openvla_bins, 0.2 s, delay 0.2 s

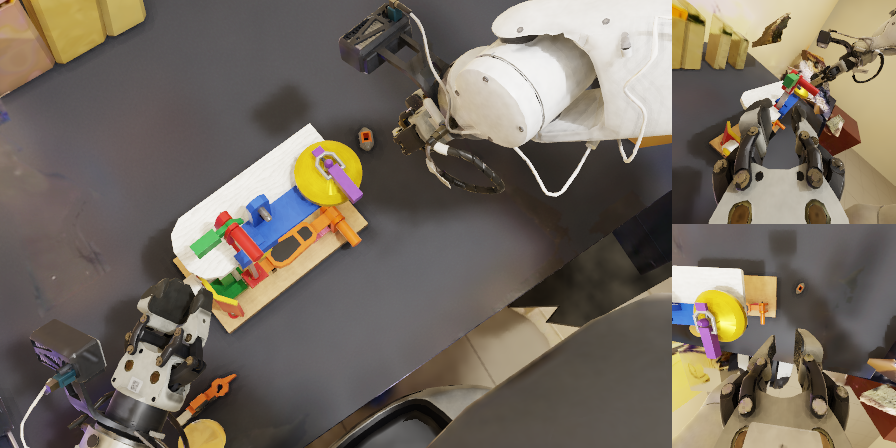R 83 -107 814, -31 4 95, 72 -64 26, 25. L -150 74 753, 37 -90 22, 79 18 -58, 24. Camera 1001, 0 -27 -96

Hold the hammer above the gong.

142 121 146 137 126 128 55 128 131 132 117 134 113 54
